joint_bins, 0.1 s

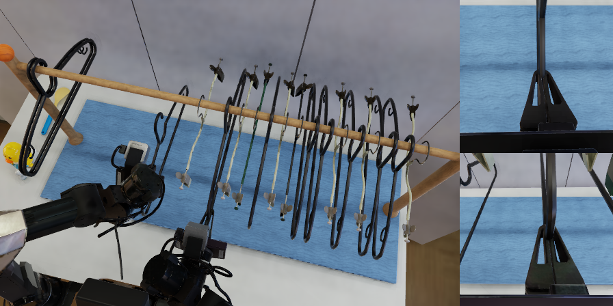R joints 71 93 -56 0 -65 34, 246 -76 209, 97 1 -24, 1 -100 0, 4. L joints -49 104 -84 32 35 -37, 334 95 167, 76 1 -65, 1 -100 0, 4. Camera 51 -167 982, 41 10 -91, 24 -97 0

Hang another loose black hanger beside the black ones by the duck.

127 128 130 119 126 121 0 128 128 128 128 128 128 0
